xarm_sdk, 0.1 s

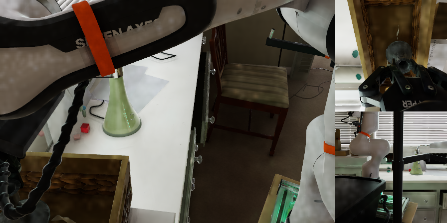R 480 348 345, -3 2 -100, -35 93 3, 42. Camera 106 516 766, 36 -70 -62, -89 -46 0
arm.set_servo_cartesian([479.8, 348.2, 344.9, 178.1, -1.1, -159.2])
arm.set_gripper_position(406)

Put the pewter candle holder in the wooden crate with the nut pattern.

arm.set_servo_cartesian([483.2, 336.4, 322.8, 180.0, -0.1, -160.6])
arm.set_gripper_position(13)
